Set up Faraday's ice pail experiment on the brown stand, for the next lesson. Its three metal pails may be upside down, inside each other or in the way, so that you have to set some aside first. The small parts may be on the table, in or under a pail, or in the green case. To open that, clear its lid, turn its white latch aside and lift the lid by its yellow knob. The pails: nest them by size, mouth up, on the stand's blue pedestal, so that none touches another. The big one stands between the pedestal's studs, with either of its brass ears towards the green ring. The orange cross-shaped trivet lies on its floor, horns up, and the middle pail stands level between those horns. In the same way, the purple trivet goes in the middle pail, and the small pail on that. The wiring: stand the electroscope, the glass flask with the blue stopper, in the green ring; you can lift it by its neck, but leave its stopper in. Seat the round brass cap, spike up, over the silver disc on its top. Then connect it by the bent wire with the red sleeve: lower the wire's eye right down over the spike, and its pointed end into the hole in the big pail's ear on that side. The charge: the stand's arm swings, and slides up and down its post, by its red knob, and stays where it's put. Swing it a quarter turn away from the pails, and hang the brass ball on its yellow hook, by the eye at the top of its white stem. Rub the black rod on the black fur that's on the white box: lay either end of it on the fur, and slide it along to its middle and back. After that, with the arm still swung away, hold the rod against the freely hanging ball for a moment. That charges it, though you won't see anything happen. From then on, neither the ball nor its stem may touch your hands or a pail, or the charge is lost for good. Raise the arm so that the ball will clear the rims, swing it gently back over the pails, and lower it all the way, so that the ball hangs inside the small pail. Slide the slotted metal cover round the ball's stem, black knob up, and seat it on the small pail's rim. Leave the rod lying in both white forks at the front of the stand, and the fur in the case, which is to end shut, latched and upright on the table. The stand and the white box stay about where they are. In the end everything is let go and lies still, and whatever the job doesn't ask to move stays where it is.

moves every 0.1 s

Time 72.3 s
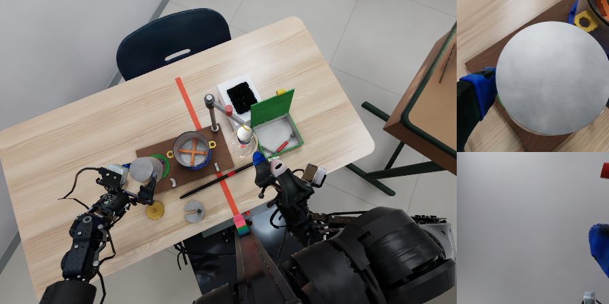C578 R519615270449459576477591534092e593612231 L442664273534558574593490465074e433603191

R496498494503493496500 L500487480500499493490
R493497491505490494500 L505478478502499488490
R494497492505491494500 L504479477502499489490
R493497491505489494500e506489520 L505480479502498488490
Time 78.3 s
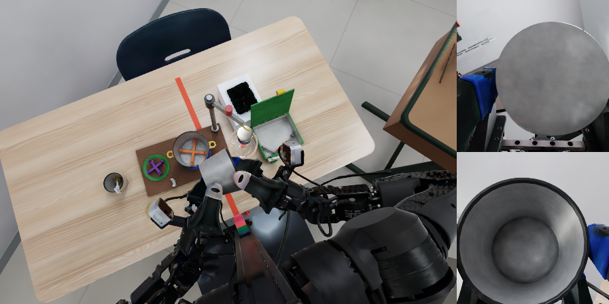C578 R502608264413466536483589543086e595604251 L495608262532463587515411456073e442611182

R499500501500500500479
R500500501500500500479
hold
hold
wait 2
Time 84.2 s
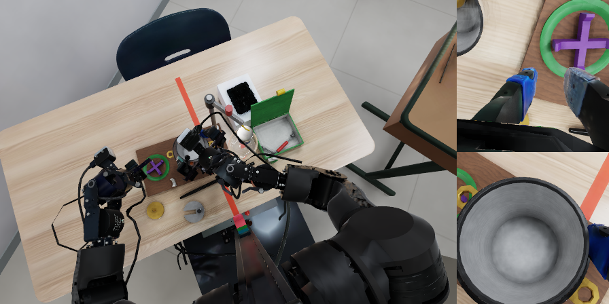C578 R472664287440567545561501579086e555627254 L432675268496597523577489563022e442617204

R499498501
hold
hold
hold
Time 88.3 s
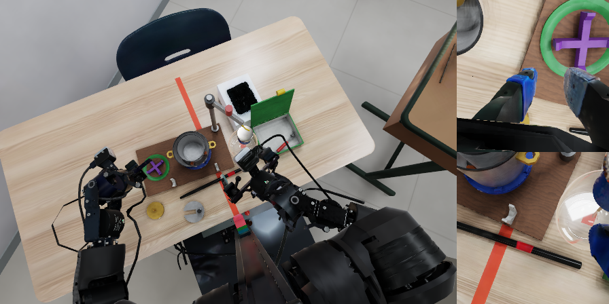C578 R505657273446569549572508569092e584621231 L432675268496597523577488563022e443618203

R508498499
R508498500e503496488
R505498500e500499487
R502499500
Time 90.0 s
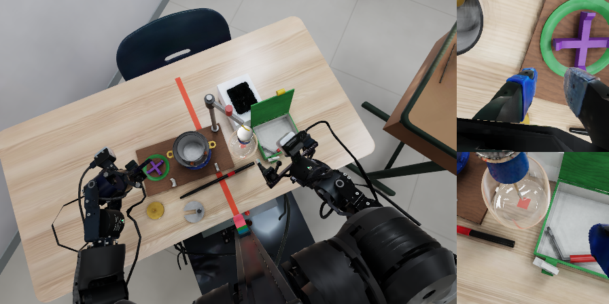C578 R529655282448566554575505565092e593609218 L432675268496597523577488563022e443618203

R532488510504499500500e510480491
R527487509504499499500e508482493
R522488507503499499500e507485495
R515490505503499500500e505488496
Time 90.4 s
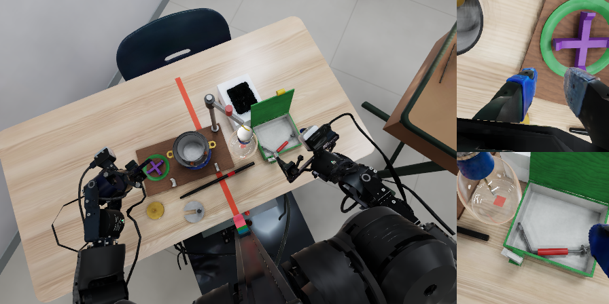C578 R541649286448563557574501567092e596602214 L432675268496597523577488563022e443618203

R509494503e503493498
R504498501e501497499
hold
hold
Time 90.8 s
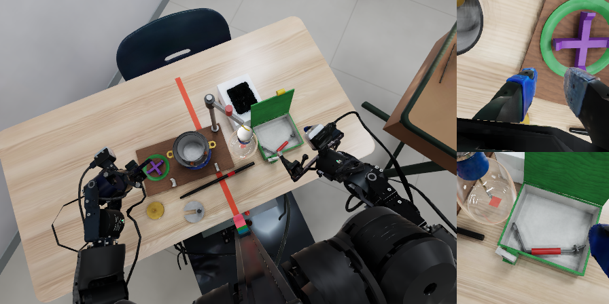C578 R542648287447563557574501567092e597601214 L432675268496597523577488563022e443618204

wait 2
L505502509
L508503516
L510502520
L508501518
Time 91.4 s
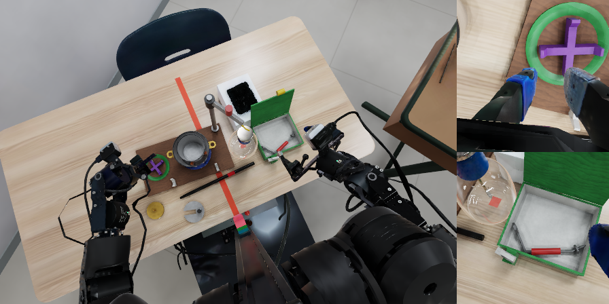C578 R543648287447563557574501567092e597601214 L434676272496597522577489563022e444619207

L505500512
L503502509
L501504508
L502505507e509505508
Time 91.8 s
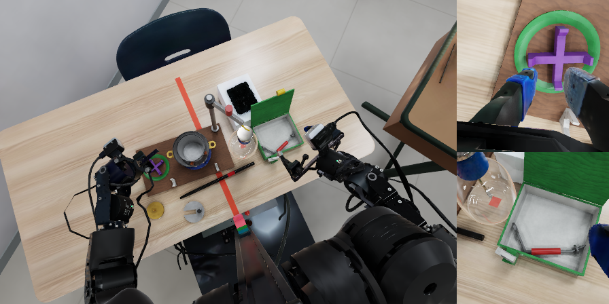C578 R543648287447563557574501567092e597601214 L435678276496597522577489563022e446620211

L503504507e509505507
L505504507
L504506506
L501503505
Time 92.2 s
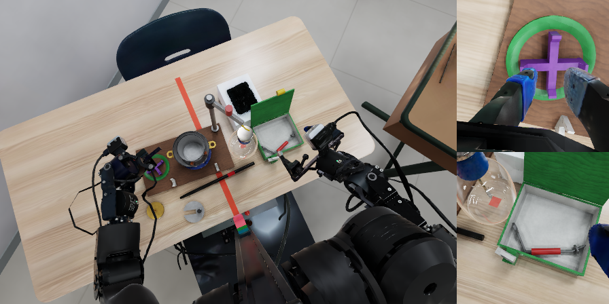C578 R543648287447563557574501567092e597601214 L437680277496597522577489563022e448621213

L500499504
L500498503
L500499502
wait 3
L501511504500501501500
L502523507500502501500
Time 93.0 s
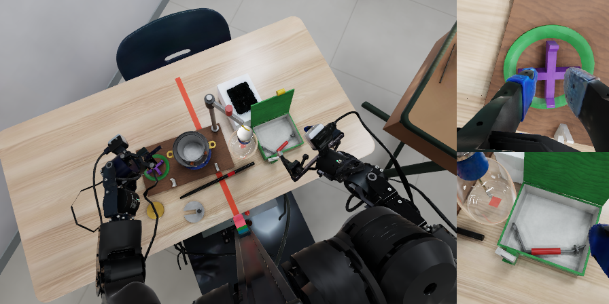C578 R543648287447563557574501567092e597601214 L436683279495597523578489562022e449621215

L504525505
L503520503
L502513503
L502509501
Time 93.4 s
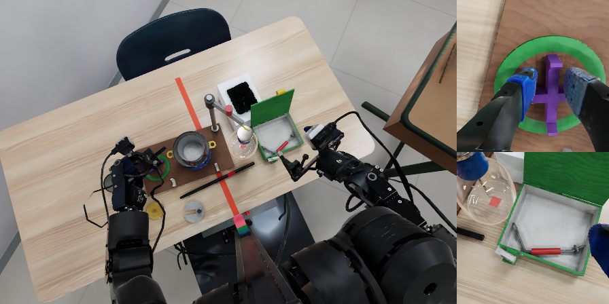C578 R543648287447563557574501567092e597601214 L437690280495597523578489562022e452622219

L501504501
hold
L500500500500500500477
L500500500500500500477
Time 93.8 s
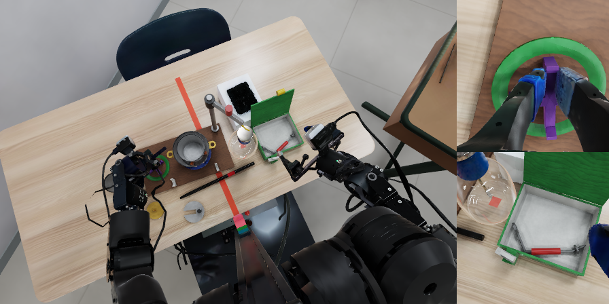C578 R543648287447563557574501567092e597601214 L437691280496597523578489562008e453622219

L500500500500500500491
L500500500500500500493
L500500500500500500493
L500500500500500500493
L500494500
L500487500
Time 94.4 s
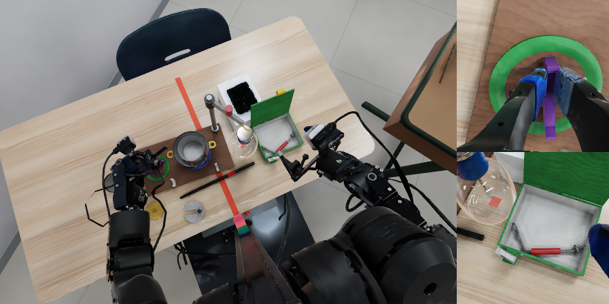C578 R543648287447563557574501567092e597601214 L438689281496597523578489561007e452622219

L499477500
L496470498
L495481497
L495494497
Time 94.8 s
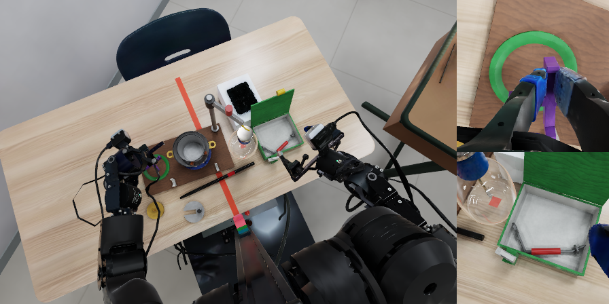C578 R543648287447563557574501567092e597601214 L438680282496597524579488561007e450621217

L497501496
L498502496
L498501496
L498501497
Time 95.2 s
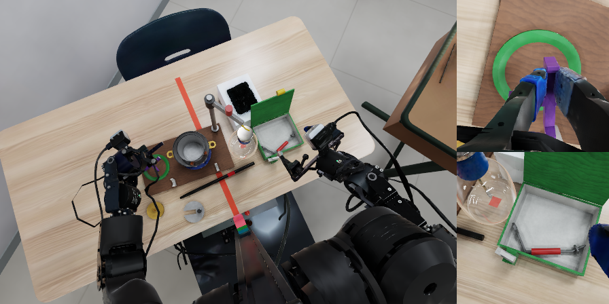C578 R543648287447563557574501567092e597601214 L437681281496597524578488561007e450621217

L498501497
L499501499
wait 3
L508484512503506501493
L516468524505512502493
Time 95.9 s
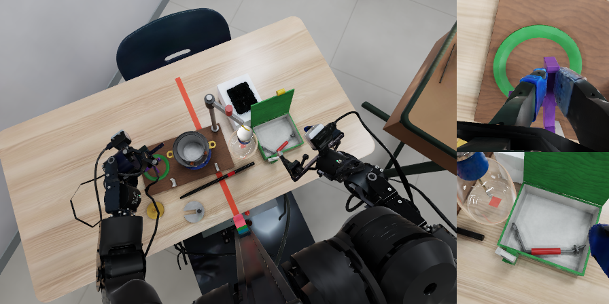C578 R543648287447563557574501567092e597601214 L439678282496597523581489558007e449620217

L520458532508515502493
L520455534509515503493
L526462528509516503493
L533467524509517503493
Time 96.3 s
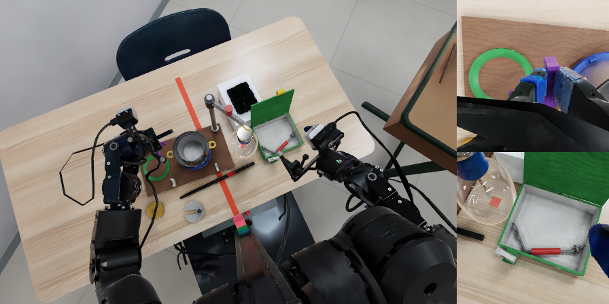C578 R543648287447563557574501567092e597601214 L447663293498594534591488539007e448618221

L538480512508516503493
L540488505508514502493
L533495500506511501493
L529502496505509501493
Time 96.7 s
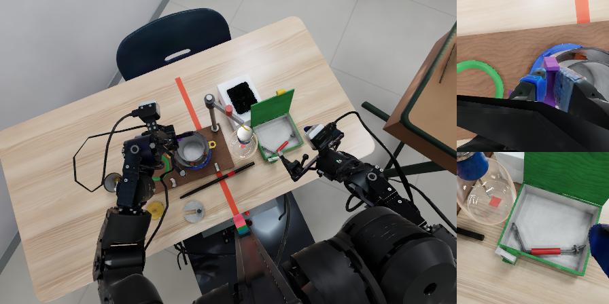C578 R543648287447563557574501567092e597601214 L460658295502590543597488521007e449619220

L527503495505508501493
L526505494503507500493
L522504496503505500493
L517502497503504500493
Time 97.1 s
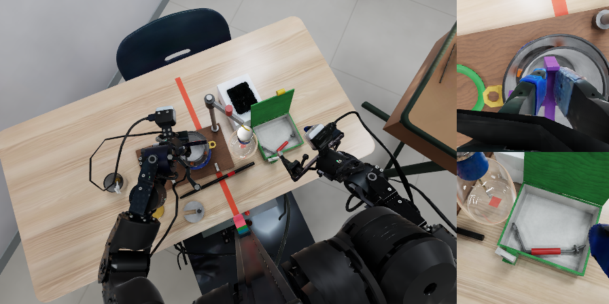C578 R543648287447563557574501567092e597601214 L469660293504588547599489512007e451621218

L512505498502503500493
L506507500
L505508500
L504508500
